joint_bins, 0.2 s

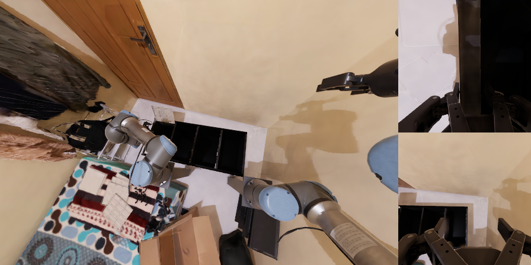R joints -73 -54 -111 -77 82 15, 374 -362 1275, 49 1 -87, -1 -100 -1, 88. L joints -24 -192 -65 -10 81 67, 411 791 289, 16 -2 -99, -3 -100 2, 45. Camera 71 -20 1598, 31 15 -94, 18 -98 -10

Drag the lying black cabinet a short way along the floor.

128 128 128 128 128 128 255 128 128 127 130 129 128 103
